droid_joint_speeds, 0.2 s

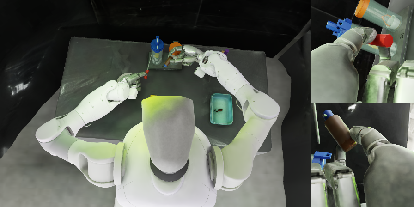R joints 76 -37 0 69 -28 22 7, 520 -18 233, -34 93 -15, -84 -23 49, 21, tips -45 -80 197, -44 -109 197, -25 -78 96, -5 -81 91, 14 -87 82. L joints 42 -59 29 110 -1 -34 -25, 467 103 154, 42 -90 -12, 20 22 -95, 12, tips -42 84 192, -43 105 193, -26 76 99, -5 79 94, 13 84 83. Camera -35 50 1285, 29 0 -96, 4 -100 1

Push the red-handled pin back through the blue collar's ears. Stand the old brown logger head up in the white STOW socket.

[-0.01, 0.23, 0.20, -0.47, 0.68, 0.39, -0.18, 1.00, 0.000, 0.000, 0.000, 0.000, 0.000, 0.000, 0.000, 0.000, 0.000, 0.000, 0.000, 0.000, 0.000, 0.000, 0.000, -0.36, 0.24, 0.39, 0.33, 1.26, -0.46, 0.58, 1.00, 0.000, 0.000, 0.000, 0.000, 0.000, 0.000, 0.000, 0.000, 0.000, 0.000, 0.000, 0.000, 0.000, 0.000, 0.000]
